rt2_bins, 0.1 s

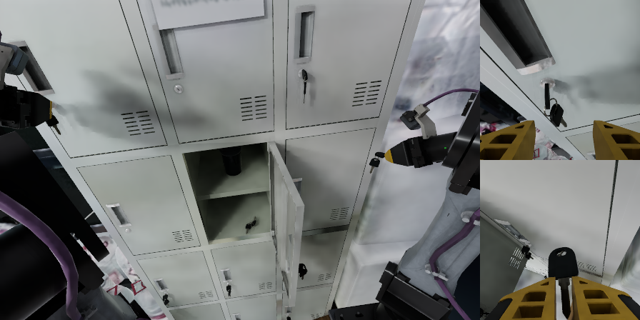R 293 -377 390, 70 44 -57, 36 -90 -24, 7. L 308 406 623, 94 3 -35, -9 -94 -32, 37. Camera -140 22 727, 83 -2 -56, -9 -99 -10

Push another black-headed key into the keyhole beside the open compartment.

0 126 137 132 128 128 135 255 126 121 126 126 130 121 151
